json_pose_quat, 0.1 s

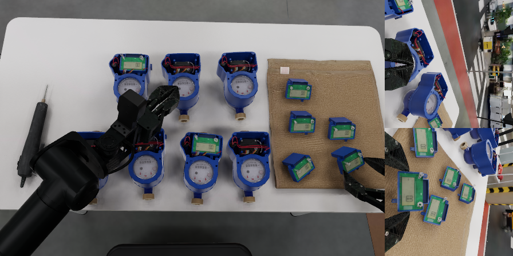R 354 -459 53, 71 43 -56, 49 -87 -6, 71. L 516 21 150, 76 -53 -37, -57 -82 0, 0. Camera 152 0 943, 32 -3 -95, 1 -100 3
{"right": {"position": [0.354, -0.459, 0.053], "rotation": [0.144, -0.857, -0.210, -0.448], "gripper": 0.071}, "left": {"position": [0.516, 0.021, 0.150], "rotation": [0.170, 0.791, -0.247, 0.534], "gripper": 0.000}}

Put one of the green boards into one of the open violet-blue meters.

{"right": {"position": [0.364, -0.441, 0.111], "rotation": [0.137, -0.862, -0.205, -0.443], "gripper": 0.059}, "left": {"position": [0.539, 0.006, 0.124], "rotation": [0.168, 0.792, -0.247, 0.532]}}
